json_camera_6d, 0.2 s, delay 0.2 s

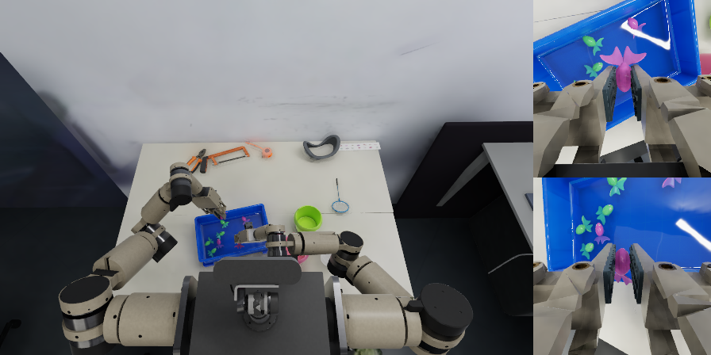R -101 239 1151, -41 28 87, 91 3 42, 12. L -173 145 1151, 28 53 80, 95 -3 -31, 12. Camera 1241, -2 -52 -85
{"right": {"position": [-0.101, 0.239, 1.151], "rotation": [-0.092, -0.960, 0.266, 0.908, 0.029, 0.418], "gripper": 0.012}, "left": {"position": [-0.173, 0.145, 1.151], "rotation": [0.143, -0.845, 0.515, 0.950, -0.029, -0.311], "gripper": 0.012}}

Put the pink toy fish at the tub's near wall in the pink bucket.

{"right": {"position": [-0.052, 0.243, 1.148], "rotation": [-0.067, -0.923, 0.378, 0.919, 0.091, 0.384], "gripper": 0.000}, "left": {"position": [-0.173, 0.145, 1.151], "rotation": [0.142, -0.845, 0.515, 0.950, -0.029, -0.311], "gripper": 0.004}}
